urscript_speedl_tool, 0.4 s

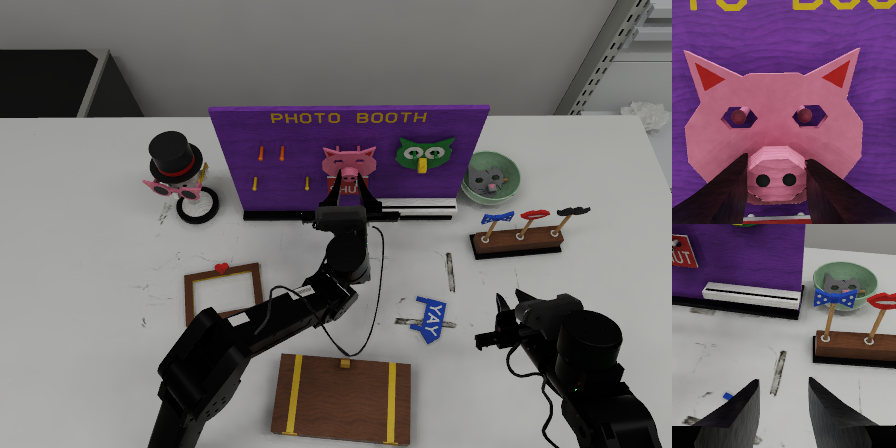R 264 702 261, -16 50 85, 98 0 18, 29. L 15 698 489, -1 -15 99, 100 0 1, 31. Camera 908, -1 87 49, 100 1 0

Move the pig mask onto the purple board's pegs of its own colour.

speedl(in_tool([0.000, 0.000, 0.000, 0.00, 0.00, 0.00]), a=5) # right
rq_move(169) # right
speedl(in_tool([-0.009, -0.001, 0.031, 0.00, 0.00, 0.01]), a=5) # left
rq_move(255) # left
